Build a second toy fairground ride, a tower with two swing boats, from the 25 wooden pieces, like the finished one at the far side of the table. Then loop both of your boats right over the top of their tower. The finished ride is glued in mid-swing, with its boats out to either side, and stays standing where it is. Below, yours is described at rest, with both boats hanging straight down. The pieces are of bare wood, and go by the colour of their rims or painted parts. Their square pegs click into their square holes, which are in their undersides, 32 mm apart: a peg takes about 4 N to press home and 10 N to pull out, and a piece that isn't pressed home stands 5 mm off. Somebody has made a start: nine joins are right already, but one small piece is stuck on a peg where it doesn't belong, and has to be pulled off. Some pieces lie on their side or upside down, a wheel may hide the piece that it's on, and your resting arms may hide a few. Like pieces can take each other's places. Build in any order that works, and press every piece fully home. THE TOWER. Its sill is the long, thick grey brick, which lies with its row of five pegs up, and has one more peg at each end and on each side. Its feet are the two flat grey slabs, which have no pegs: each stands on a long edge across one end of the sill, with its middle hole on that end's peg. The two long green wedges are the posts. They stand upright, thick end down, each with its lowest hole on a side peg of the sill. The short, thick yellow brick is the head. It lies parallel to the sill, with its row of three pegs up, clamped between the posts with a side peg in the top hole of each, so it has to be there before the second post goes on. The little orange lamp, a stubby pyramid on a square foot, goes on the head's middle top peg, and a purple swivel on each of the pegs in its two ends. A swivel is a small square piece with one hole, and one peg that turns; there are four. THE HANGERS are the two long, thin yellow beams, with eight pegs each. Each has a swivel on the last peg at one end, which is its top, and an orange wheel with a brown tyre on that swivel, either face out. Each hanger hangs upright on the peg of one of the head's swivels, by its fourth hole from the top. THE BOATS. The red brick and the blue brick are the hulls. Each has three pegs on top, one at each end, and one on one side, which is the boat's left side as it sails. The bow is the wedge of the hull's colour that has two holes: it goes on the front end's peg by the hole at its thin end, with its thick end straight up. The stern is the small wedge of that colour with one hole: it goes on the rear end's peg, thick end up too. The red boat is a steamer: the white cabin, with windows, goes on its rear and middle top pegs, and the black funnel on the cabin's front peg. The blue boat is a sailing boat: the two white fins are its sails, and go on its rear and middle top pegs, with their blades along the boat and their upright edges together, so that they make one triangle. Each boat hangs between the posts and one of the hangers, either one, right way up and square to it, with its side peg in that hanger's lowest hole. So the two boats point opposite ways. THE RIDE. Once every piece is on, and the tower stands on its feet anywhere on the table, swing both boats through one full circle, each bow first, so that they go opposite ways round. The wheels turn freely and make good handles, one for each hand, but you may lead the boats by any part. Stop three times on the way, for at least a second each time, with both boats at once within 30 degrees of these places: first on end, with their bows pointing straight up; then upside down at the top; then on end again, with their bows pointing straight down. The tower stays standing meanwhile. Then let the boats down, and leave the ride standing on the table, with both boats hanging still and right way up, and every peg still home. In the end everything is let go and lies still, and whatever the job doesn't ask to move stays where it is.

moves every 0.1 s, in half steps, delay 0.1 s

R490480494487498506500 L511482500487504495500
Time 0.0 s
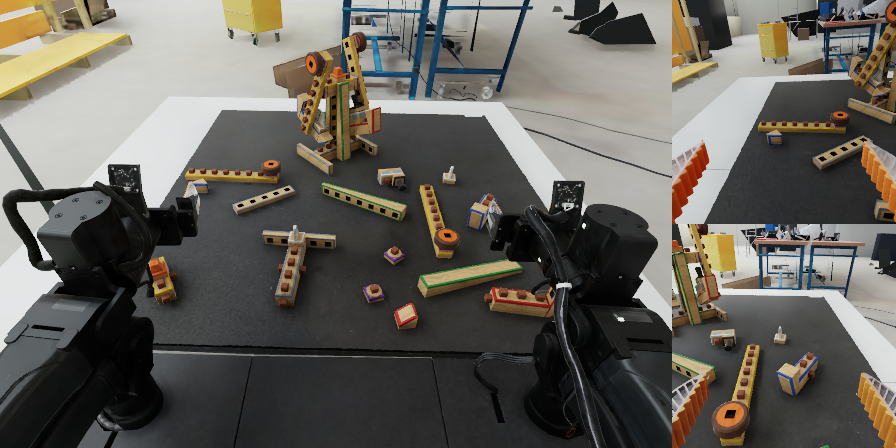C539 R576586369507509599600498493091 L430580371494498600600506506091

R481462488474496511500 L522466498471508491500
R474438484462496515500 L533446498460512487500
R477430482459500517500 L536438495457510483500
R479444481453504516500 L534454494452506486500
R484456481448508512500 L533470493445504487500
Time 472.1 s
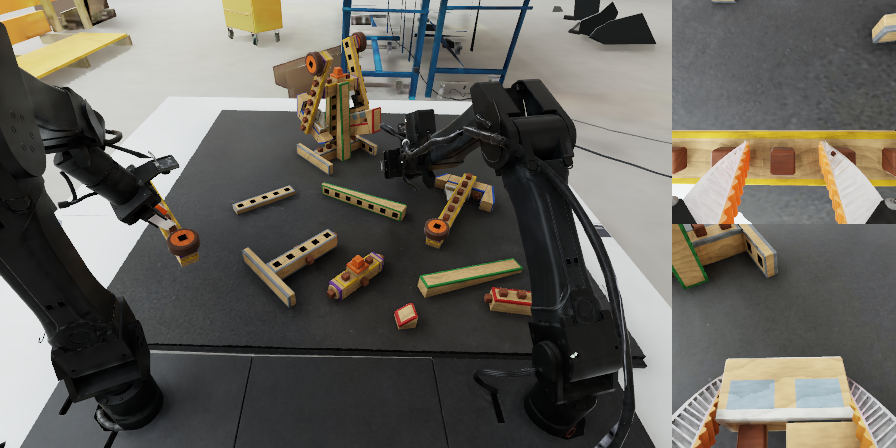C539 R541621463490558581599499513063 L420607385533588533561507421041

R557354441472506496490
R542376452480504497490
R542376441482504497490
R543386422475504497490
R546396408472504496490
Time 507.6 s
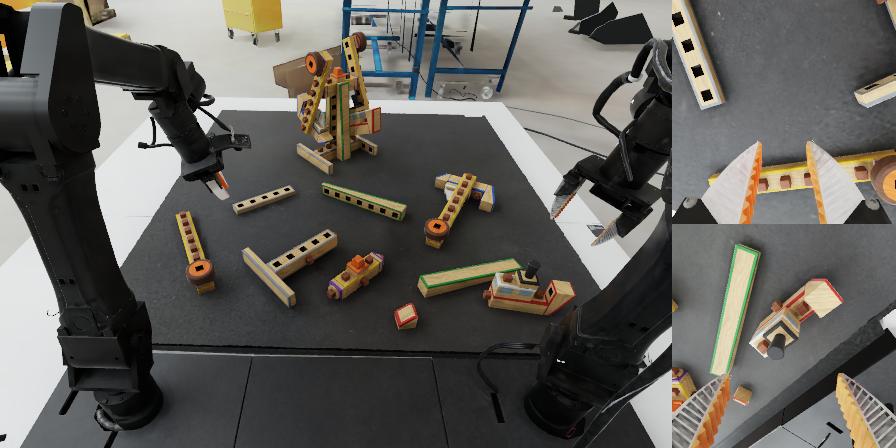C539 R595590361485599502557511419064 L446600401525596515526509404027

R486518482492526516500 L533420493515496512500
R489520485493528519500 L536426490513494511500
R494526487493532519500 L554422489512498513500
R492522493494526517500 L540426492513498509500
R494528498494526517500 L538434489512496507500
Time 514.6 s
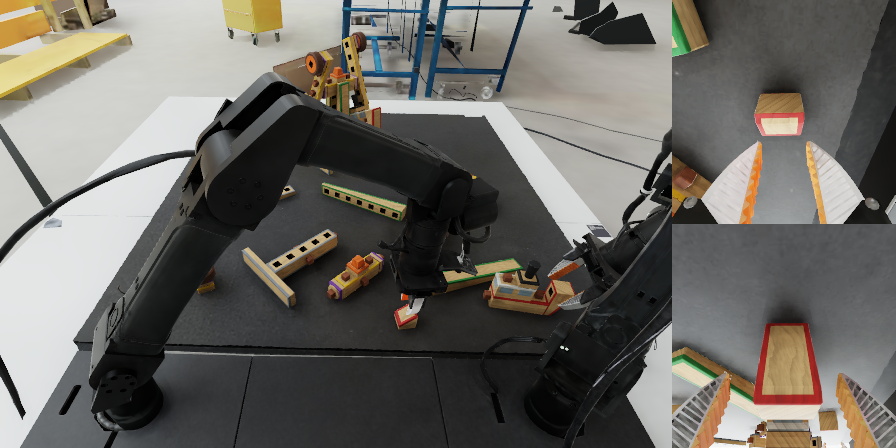C539 R601624357453588507481498402064 L531623349500600496512496401027

R494498498 L499502508
R494498498 L500500506
R494498498 L500498506
R494498498 L502496507
R494498498 L500494506
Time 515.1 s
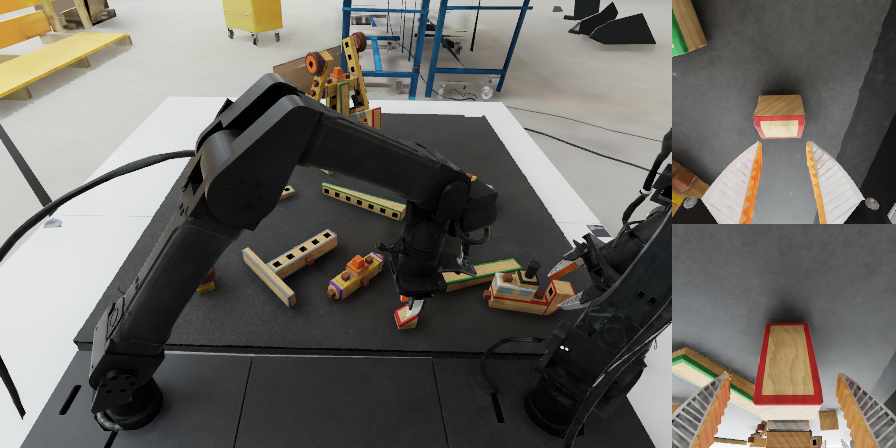C539 R601624357453588507481497402064 L531624349500600496512496401027

R495498496 L500494506
R495498496 L500494506
R495498496 L500494506
R495498496 L500494506
R495498496 L500494506
R495498496 L500494506
R495498496 L500494506
R496500499 L500494504
R496500499 L500494504
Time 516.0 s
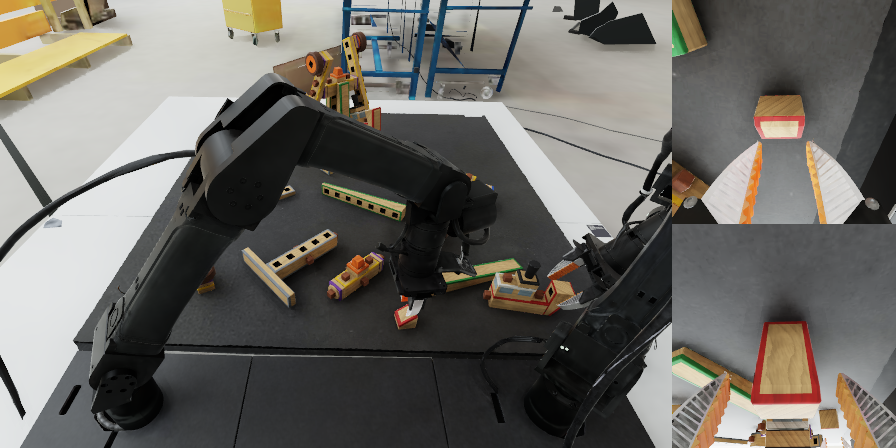C539 R601624357452587507480497402064 L531624349500600496512496401027

L501494503
L501494503
L501494503
L501494503
L501494503
L501494503
L501494503
L501494503
L502494501
L502494501
L502496501
L502496501
L502496501
L502494501
L502496501
L502496501
L502496501
L502496501
R499498502501498498500 L502496501
L502496501
L502496501
L502496501
L502496501
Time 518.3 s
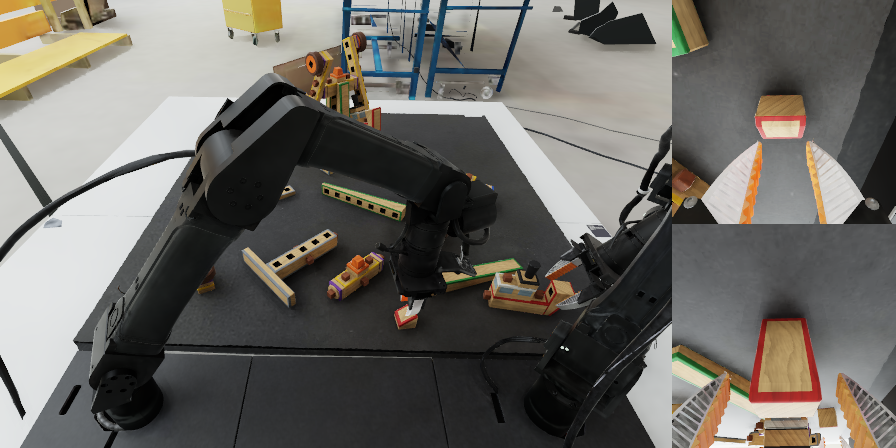C539 R600624357451587506481496402064 L531624349500600497512497401027

L502496501
L502496501
L502496501
L502496501
L502496501
L502496501
L500496500
L502496501
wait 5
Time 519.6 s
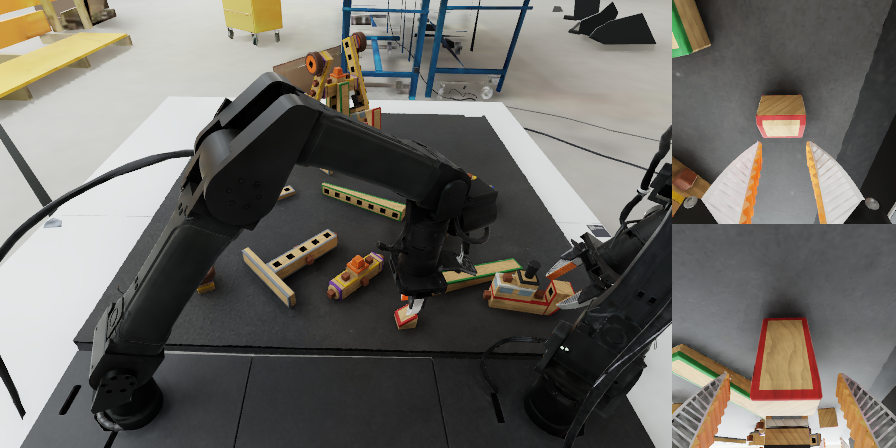C539 R600624357452587506481496402064 L531623349501600497512497401027

hold
R496514499 L499506502501498498537
R490528498502498501500 L499514502501498498537
R482542502 L499520502503496497520
R484552509 L495526502503494499500
R492544516 L494522500
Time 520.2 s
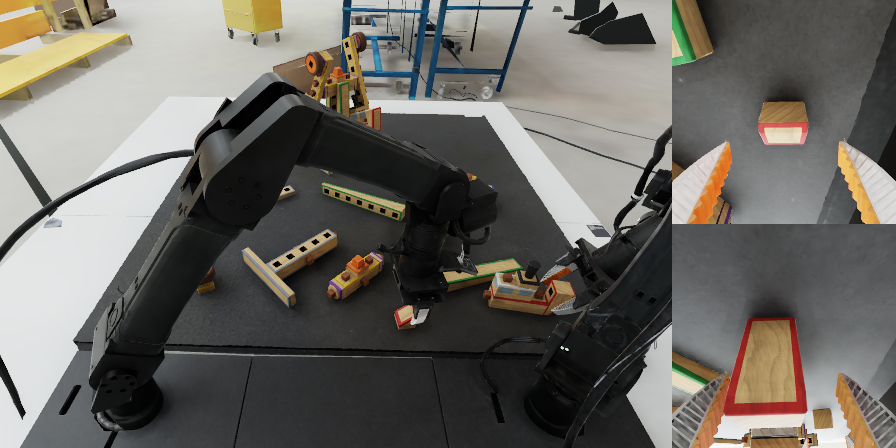C539 R598627356451587504482495402064 L532624350502600498514497401063

R495540518 L496526500
R498536516 L496534500
R495534513 L492540499
R493532512 L492540499
R496526511 L492542499
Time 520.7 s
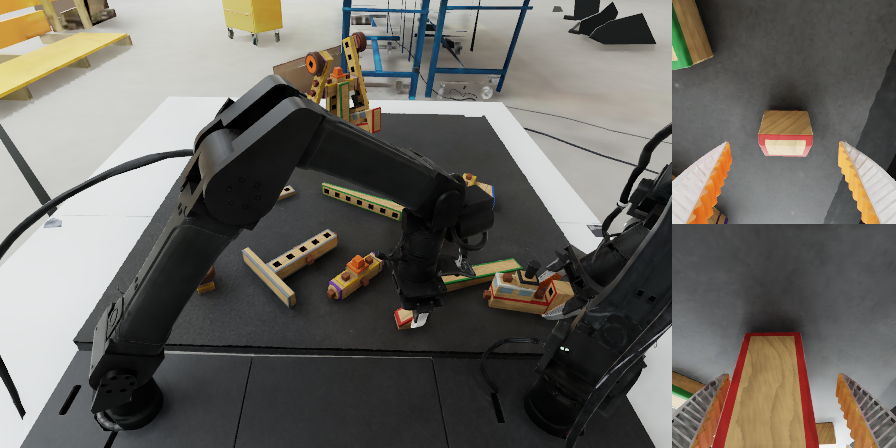C539 R596631356452588505483496402064 L532627350504600499515498401063

R498524512 L490544498
R498522512 L488546498498500506500
R496522509 L484550496497500507500
R495520509 L483550494496500509500
R495518509 L485550494496500509500
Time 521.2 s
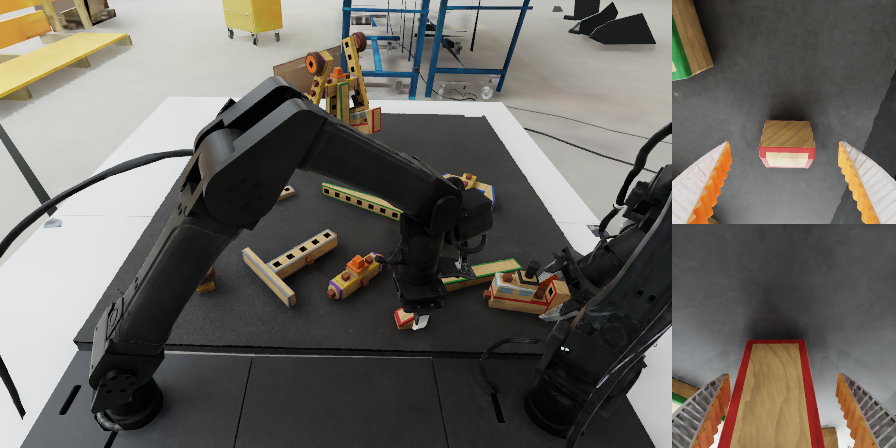C539 R596632357453588505483496402064 L533628350507600500515499401063

R496518509 L482548495496500509500
R496518509 L481548495496500511500
R497518507 L479548492496500511500
R497516507 L479548494496500511500
R497516507 L479548492496500511500
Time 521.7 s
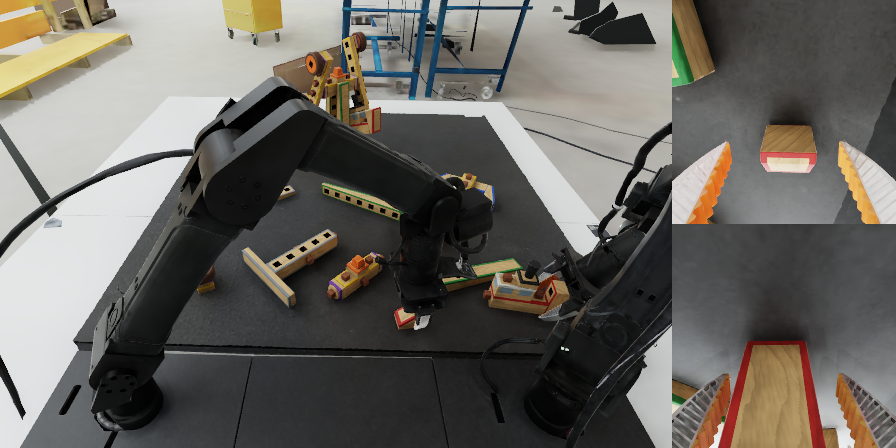C539 R596632357453588505482496402064 L534629351508600501515499401063

R497516507 L479546492496500511500
R497516507 L479546492496500511500
R497516507 L479546492496500511500
R497514507 L479546492495500513500
R498508506 L479544494495500513500
